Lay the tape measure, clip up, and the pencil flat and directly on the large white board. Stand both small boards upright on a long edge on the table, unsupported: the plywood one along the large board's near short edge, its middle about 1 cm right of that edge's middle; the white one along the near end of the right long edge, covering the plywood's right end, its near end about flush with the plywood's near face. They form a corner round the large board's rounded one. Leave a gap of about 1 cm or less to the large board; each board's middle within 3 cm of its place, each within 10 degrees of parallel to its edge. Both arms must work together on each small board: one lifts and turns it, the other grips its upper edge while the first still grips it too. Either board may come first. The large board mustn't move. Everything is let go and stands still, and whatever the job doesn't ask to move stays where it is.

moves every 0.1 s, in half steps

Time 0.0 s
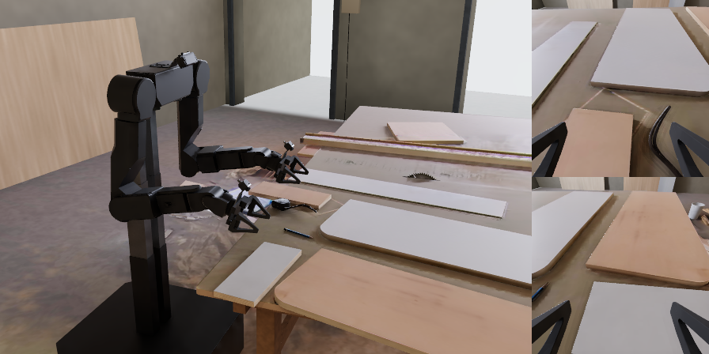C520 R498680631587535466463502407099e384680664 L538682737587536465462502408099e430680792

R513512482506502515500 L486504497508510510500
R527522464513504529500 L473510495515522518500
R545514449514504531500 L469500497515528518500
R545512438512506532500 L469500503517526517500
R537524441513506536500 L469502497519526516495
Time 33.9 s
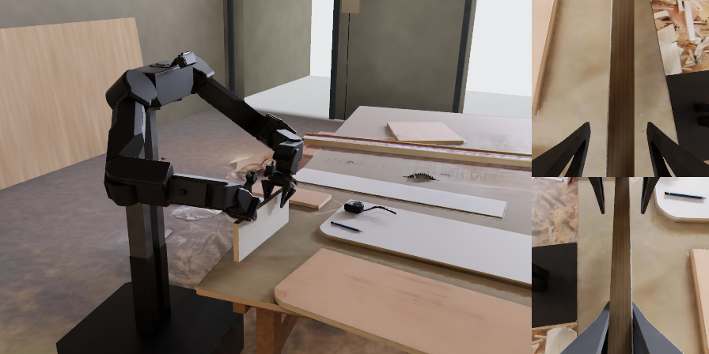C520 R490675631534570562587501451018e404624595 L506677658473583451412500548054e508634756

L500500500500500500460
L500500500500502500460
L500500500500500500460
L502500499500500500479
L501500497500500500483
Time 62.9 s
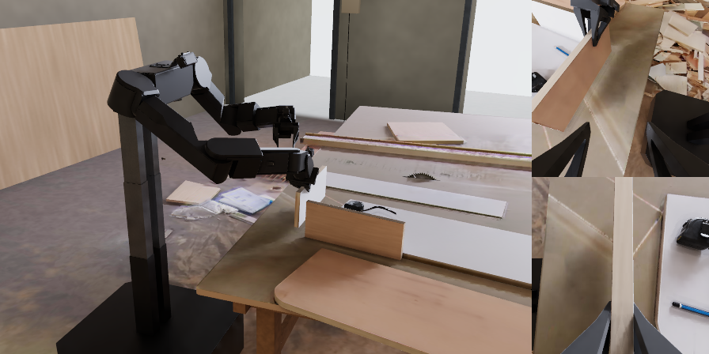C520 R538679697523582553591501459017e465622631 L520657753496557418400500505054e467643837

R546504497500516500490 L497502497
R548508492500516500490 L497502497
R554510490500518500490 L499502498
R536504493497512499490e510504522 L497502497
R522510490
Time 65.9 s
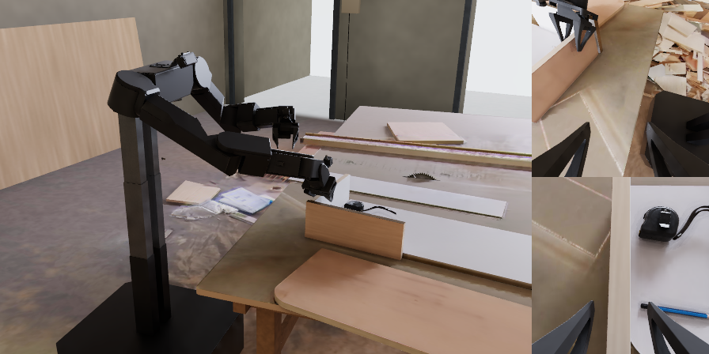C520 R552685692530582550585500448053e472620642 L520657753496557418400500505054e466644837

hold
hold
hold
hold
R499452503
R498404501
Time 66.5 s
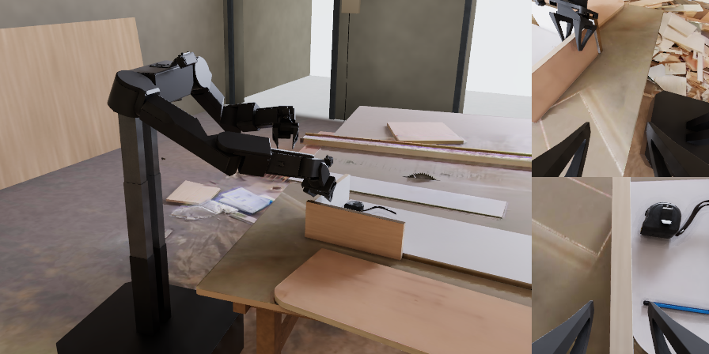C520 R551682693527583550585504447054e471619640 L520657753496557418400500505054e466644837

R478372498502494493500
R463366476498496490500
R467416480501496491500
R483462500502494493500
R497488510
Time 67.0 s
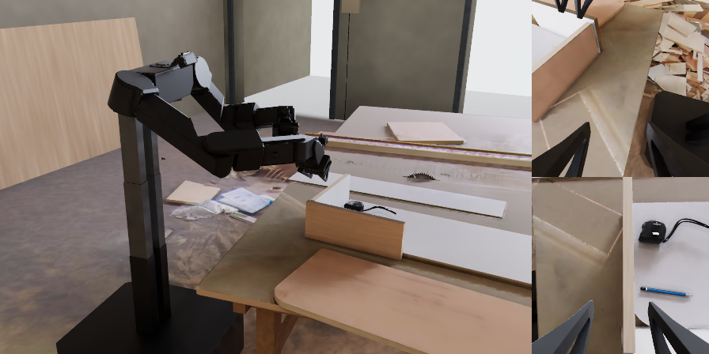C520 R546665688529582550585502447054e465617628 L520657753496557418400500505054e466644837

R497490510
R499490509
R499490509
R498492507
R500492504
R501494502
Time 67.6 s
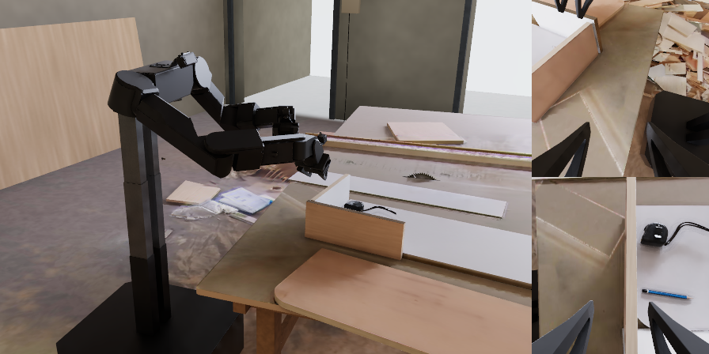C520 R545664689529581550586501448054e465617628 L520657753496557418400500505054e466644837

R502496499
hold
hold
hold
hold
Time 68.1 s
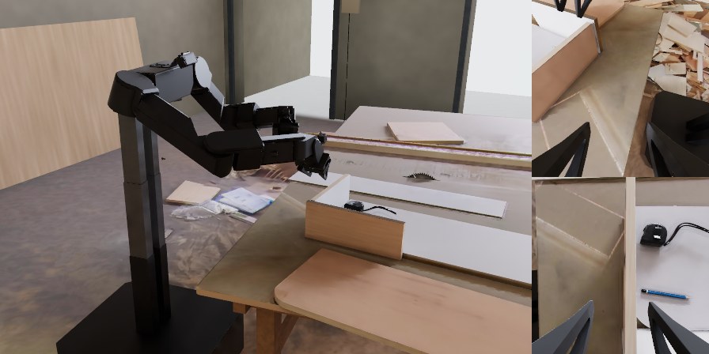C520 R546663689529581550586501448054e465616628 L520657753496557418400500505054e466644837

hold
hold
hold
hold
hold
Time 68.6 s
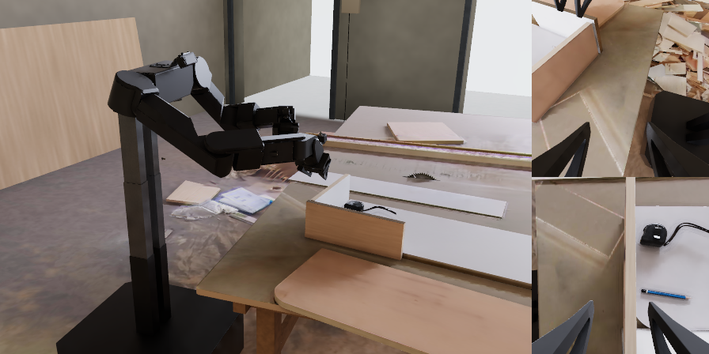C520 R546663689529581550586501448054e465616628 L520657753496557418400500505054e466644837

hold
hold
hold
hold
hold
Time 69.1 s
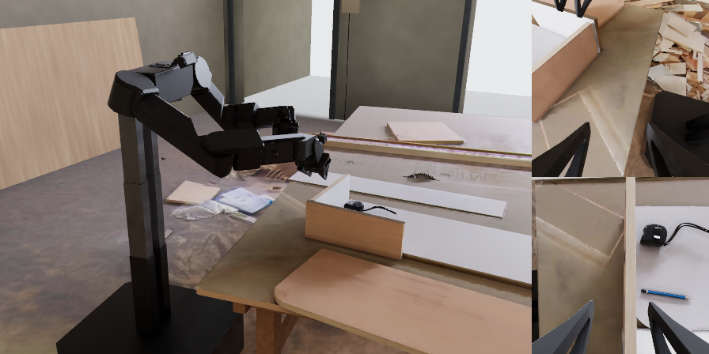C520 R546663689529581550586501448054e465616628 L520657753496557418400500505054e466644837

done
